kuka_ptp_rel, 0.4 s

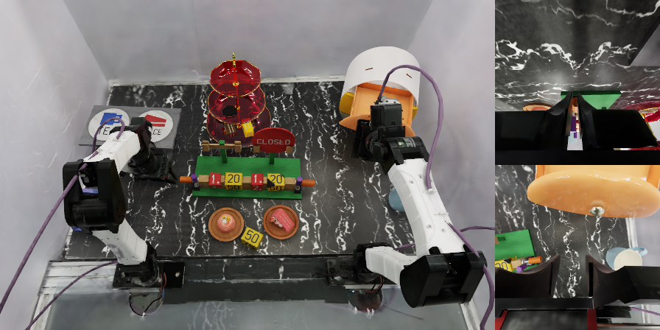R joints 4 64 62 -47 12 12, 285 -315 201, 66 -17 -73, -23 -97 2, 44. L joints 3 97 62 -55 6 -86, 289 265 49, 2 -9 -100, 100 -3 2, 5. Camera -189 3 940, 51 1 -86, -1 -100 -2

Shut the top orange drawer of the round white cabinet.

R: PTP_REL {A1 -4.95, A2 5.71, A3 2.78, A4 2.98, A5 -2.36, A6 -1.29}
R: GRIP(42.6)
L: GRIP(4.2)
